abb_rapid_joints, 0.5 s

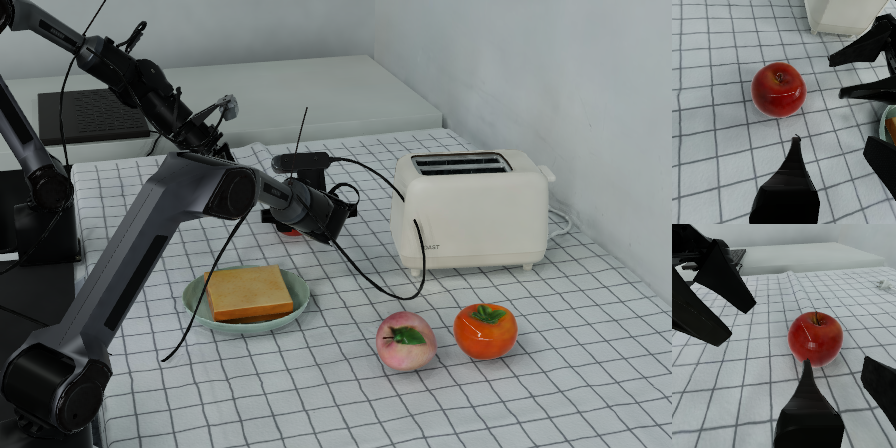R joints 38 140 -103 -83 -42 62, 382 200 74, 8 93 -35, 100 -9 0, 47. L joints 9 69 -28 -59 25 66, 290 264 103, 61 -26 -75, -22 -96 15, 59. Camera 57 -1194 679, 24 88 -40, 96 -26 0
T_ROB_R: MoveAbsJ [37.8,140.4,-103.2,-82.7,-42.5,62.0], vmax, fine, tool0;
T_ROB_R: g_MoveTo 46.5;
T_ROB_L: MoveAbsJ [9.2,69.2,-27.6,-59.3,25.0,66.4], vmax, fine, tool0;
T_ROB_L: g_MoveTo 59.4;

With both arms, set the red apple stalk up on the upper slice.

T_ROB_R: MoveAbsJ [37.9,141.5,-104.9,-83.5,-43.1,62.9], vmax, fine, tool0;
T_ROB_R: g_MoveTo 47.3;
T_ROB_L: MoveAbsJ [19.4,87.9,-49.3,-40.2,44.4,87.4], vmax, fine, tool0;
T_ROB_L: g_MoveTo 60.3;
